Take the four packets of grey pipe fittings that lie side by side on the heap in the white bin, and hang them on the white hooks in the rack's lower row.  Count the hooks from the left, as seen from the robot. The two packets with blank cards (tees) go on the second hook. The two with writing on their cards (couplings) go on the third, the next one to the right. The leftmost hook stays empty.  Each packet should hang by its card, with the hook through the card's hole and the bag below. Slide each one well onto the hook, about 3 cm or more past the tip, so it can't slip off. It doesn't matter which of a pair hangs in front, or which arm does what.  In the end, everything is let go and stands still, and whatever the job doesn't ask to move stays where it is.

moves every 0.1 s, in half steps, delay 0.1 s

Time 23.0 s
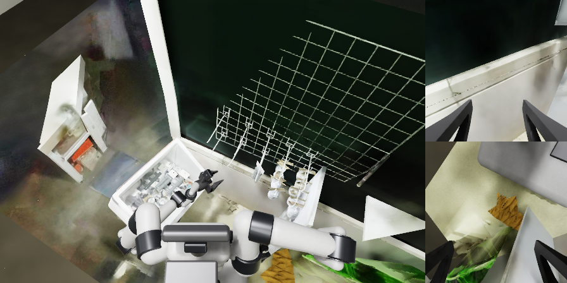C560 R549816283507591460463540584089e590697274 L505826382577538552556502417054e415780291

L350666578465466561500e518492557
L342642560464466557500e517490554
L343612543467466551500e517488550
L352586525471468546500e516486545
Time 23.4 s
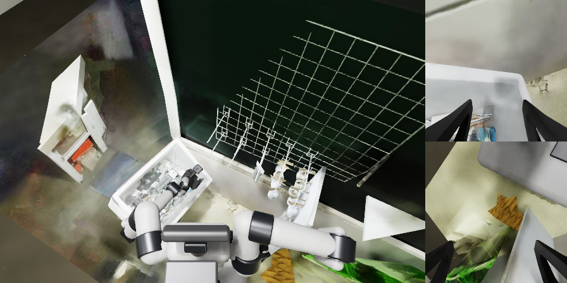C560 R549816283507591460463540584089e590697274 L477855393545573551570507429054e417779301

L368564512473472541500e514488540
L392546502476476533500e514490534
L420528500483482526500e511492526
L453514498490490515500e509494516
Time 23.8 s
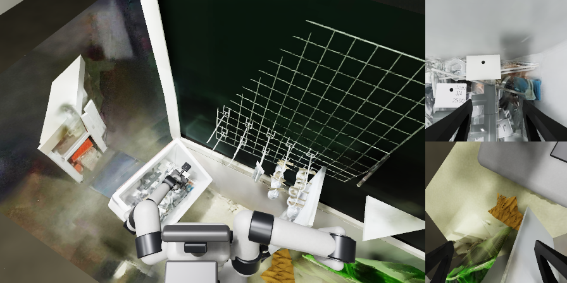C560 R549816283507591460463540584089e590697274 L452868394516590541579513440054e420776308

L478506500497494507500e504498506
L492504499
L496504499
L496504499
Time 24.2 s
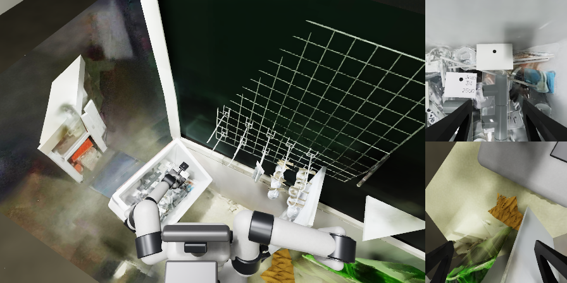C560 R549816283507591460463540584089e590697274 L448869394511591539579516441054e420776309

L496504499
L496504499
L496504499
L497502497
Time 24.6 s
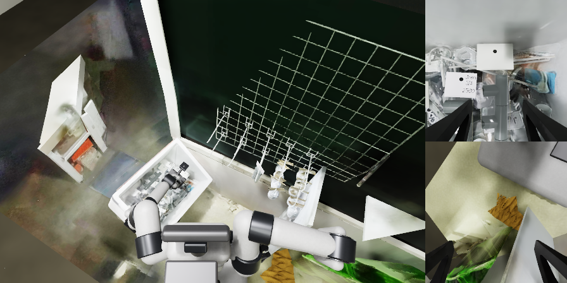C560 R549816283507591460463540584089e590697274 L448869394510591539580516442054e420776309

L496502499
hold
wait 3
L497520501
L492534503
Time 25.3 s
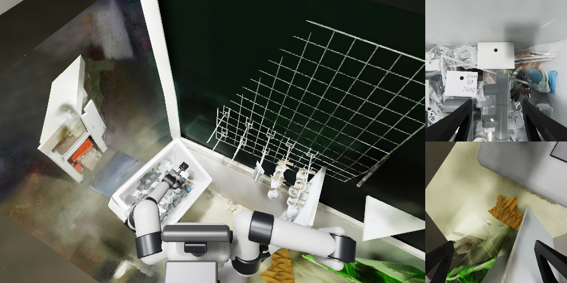C560 R549816283507591460463540584089e590697274 L447871394509592539580517443054e421776310

L496534505
L507518505501502498500
L509514506
L505514509
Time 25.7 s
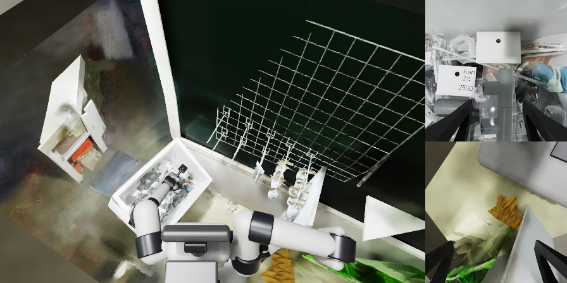C560 R549816283507591460463540584089e590697274 L446876394507592539580518443054e425777311

L502516505
L506510507
L508506507
L506506507
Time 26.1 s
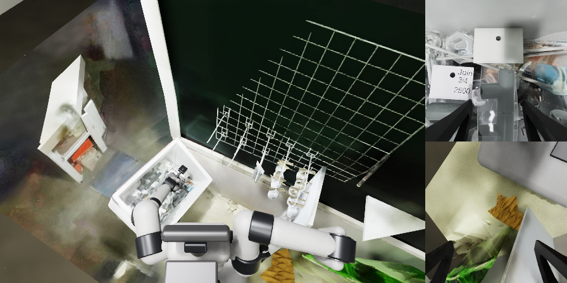C560 R549816283507591460463540584089e590697274 L445880394507592539581518443054e427777313

L504506506
L506506507
L506504507
L506500507501502498474
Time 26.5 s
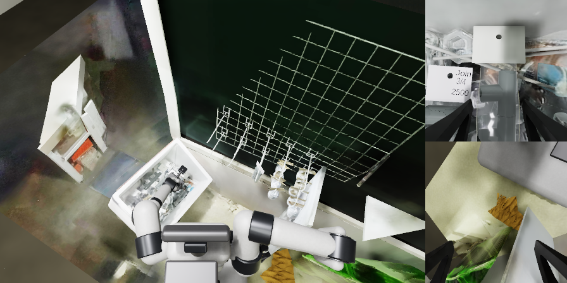C560 R549816283507591460463540584089e590697274 L444882394507592539581518443054e429778313

L507498505501502498474
L507496505501502498485
L504496506501502498489
L506496507501502498489
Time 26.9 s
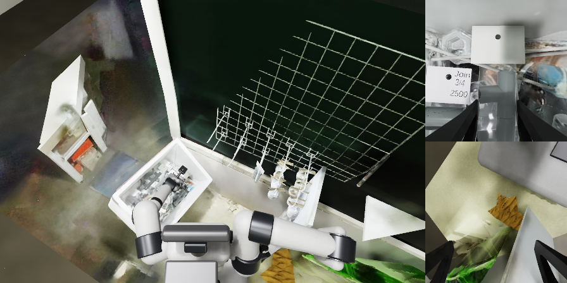C560 R549816283507591460463540584089e590697274 L445882395507592539581518444039e429778314

L504496506501502498489
L505496504
L505496504
L503498503
L504500501
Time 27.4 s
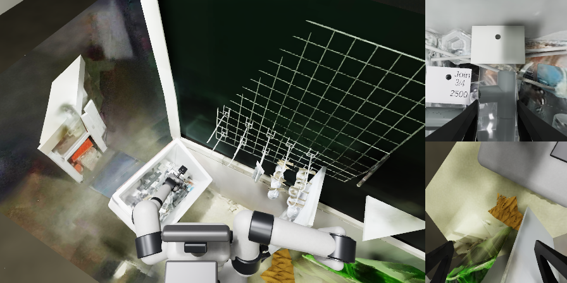C560 R549816283507591460463540584089e590697274 L445882395507592538581517443039e429778314

L503498503
L504498501
hold
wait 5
L498490499
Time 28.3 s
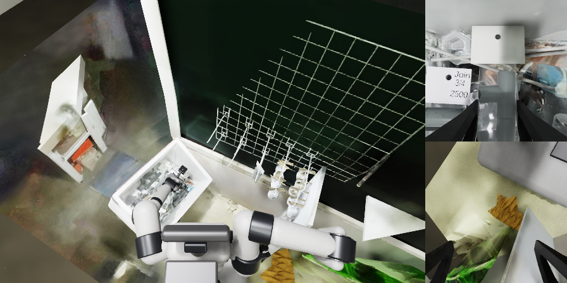C560 R549816283507591460463540584089e590697274 L445882395508592538580517443039e428777313

L497482497
L493462497
L490450494
L491432486502500501490
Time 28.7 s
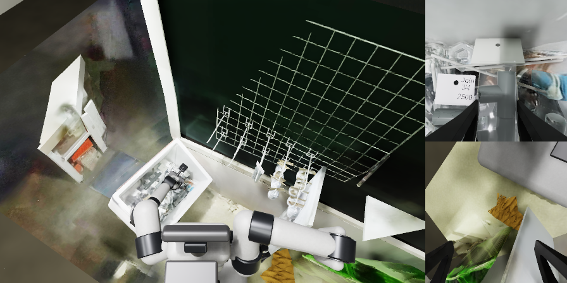C560 R549816283507591460463540584089e590697274 L448873397512591541580515442039e422776311

L484424474503502499490
L498432467509508493490
L510452452514512486490
L520464444516514483490
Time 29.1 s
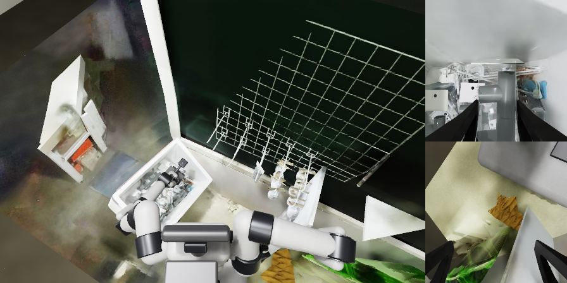C560 R549816283507591460463540584089e590697274 L452854395523584549577515438039e410772303

L522464446514514482490
L523458453516512481490
L525456458519512480490
L526458457519512480490
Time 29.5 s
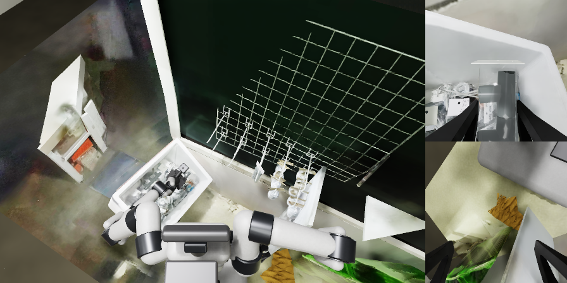C560 R549816283507591460463540584089e590697274 L462842387543570556571511431039e401768294

L523456458518512481490
L526450461520512482490
L528448464520512482490
L531446465523510481490
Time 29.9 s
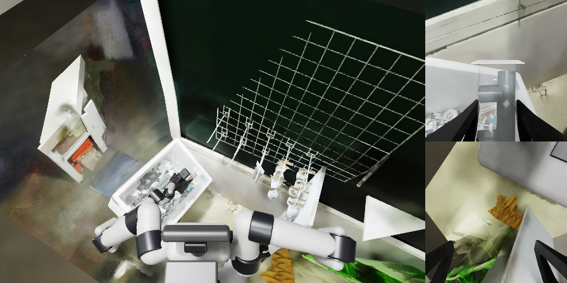C560 R549816283507591460463540584089e590697274 L470830381559554560566511425039e397765288

L531444465525508482490
L536440465525506482490
L538438466524506484490
L541436467525506482490
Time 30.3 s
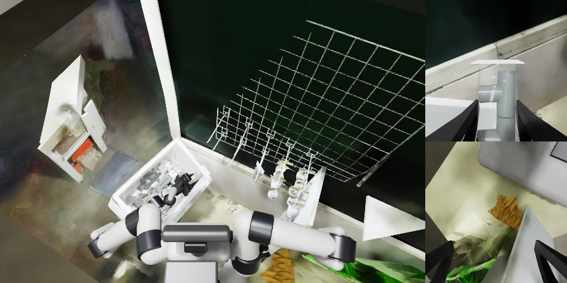C560 R549816283507591460463540584089e590697274 L480814374571531563562516423039e394763283

L543434468525504482490
L548434466525502482490
L552428467525502480490
L551428471525500480490
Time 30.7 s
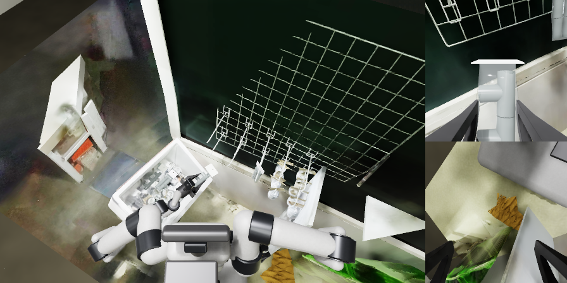C560 R549816283507591460463540584089e590697274 L492795367578505563560525424039e396766280

L550428473525498480490
L542440476522498483490
L535448482519498486490
L523466490513498490490
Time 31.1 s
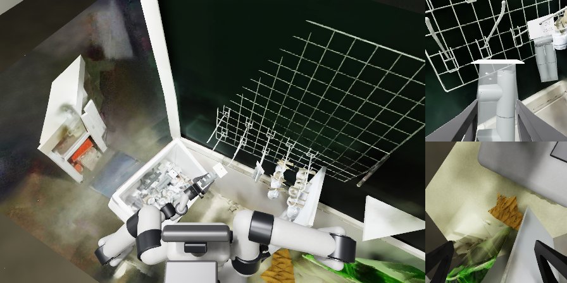C560 R549816283507591460463540584089e590697274 L501780362578484561562531428039e401771278

L518476492507498492490
L508496497
L501504498
L497510501
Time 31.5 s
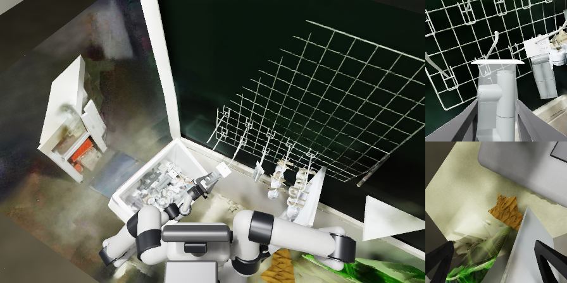C560 R549816283507591460463540584089e590697274 L504776361578479559563532429039e403774277

L497512501
L497512501
L497512501
L497512501
L497508501
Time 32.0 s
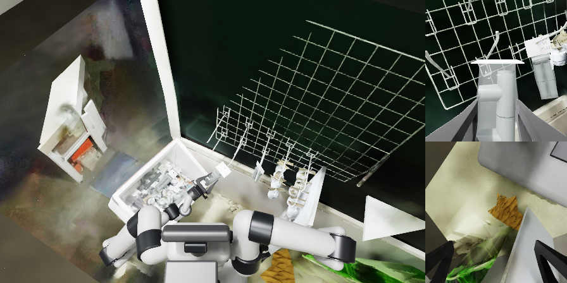C560 R549816283507591460463540584089e590697274 L504776361577478560564531430039e403774277

L499506502
L500504500
L500504500
L499504502
L499504502
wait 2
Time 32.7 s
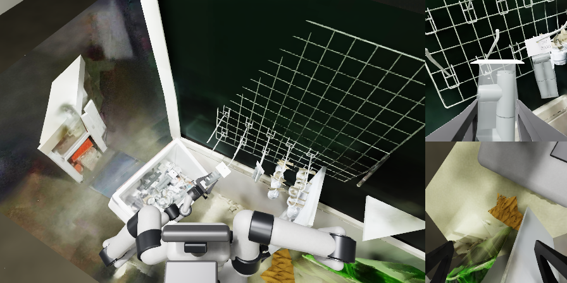C560 R549816283507591460463540584089e590697274 L504776361577479561564531430039e403774277

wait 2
L495488485503500497490
L491476468505502493490
L496456462508504490490
L502444464511506489490
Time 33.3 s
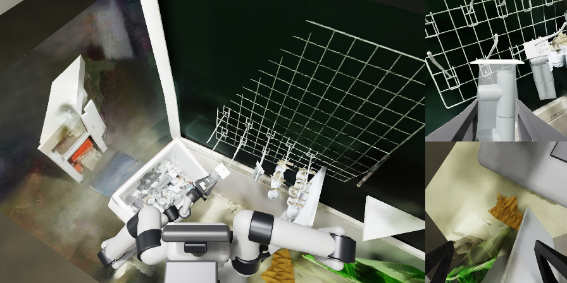C560 R549816283507591460463540584089e590697274 L503775358576477560565531430039e402773276

L511450478508506490490
L516464491505504493490e513514490
L523478507e526524495
L530484516
